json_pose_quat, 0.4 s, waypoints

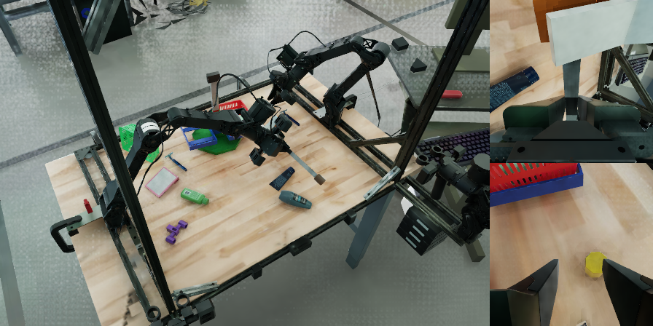R 181 -273 78, 19 65 -74, 93 -37 -9, 34. L -107 -129 129, -29 -71 -64, -2 -67 75, 14. Camera -791 462 1036, 57 -36 -74, -53 -85 0
{"right": {"position": [0.181, -0.273, 0.078], "rotation": [0.236, -0.780, -0.511, -0.275], "gripper": 0.034}, "left": {"position": [-0.107, -0.129, 0.129], "rotation": [0.403, 0.903, -0.067, -0.131], "gripper": 0.014}}

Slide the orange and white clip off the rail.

{"right": {"position": [0.127, -0.240, 0.186], "rotation": [0.275, -0.845, -0.446, -0.107], "gripper": 0.038}, "left": {"position": [-0.110, -0.128, 0.130], "rotation": [0.402, 0.903, -0.069, -0.133], "gripper": 0.000}}
